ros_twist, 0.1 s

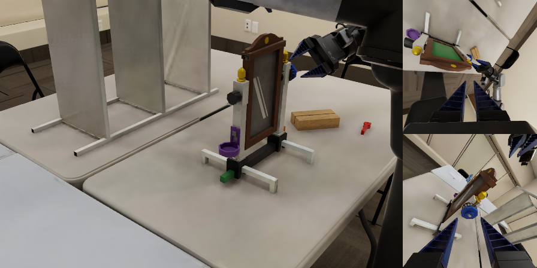R 371 -171 245, 16 97 -16, 71 0 70, 55. L 388 -27 430, -1 -50 -87, 43 -78 45, 20. Camera -206 912 640, 58 -68 -45, -76 -65 0

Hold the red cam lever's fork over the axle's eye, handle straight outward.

right_twist: {linear: {x: -0.003, y: 0.003, z: -0.001}, angular: {x: 0.00, y: 0.00, z: 0.00}}
right_gripper: {position: 0.056}
left_twist: {linear: {x: 0.000, y: 0.000, z: 0.000}, angular: {x: 0.00, y: 0.00, z: 0.00}}
left_gripper: {position: 0.021}
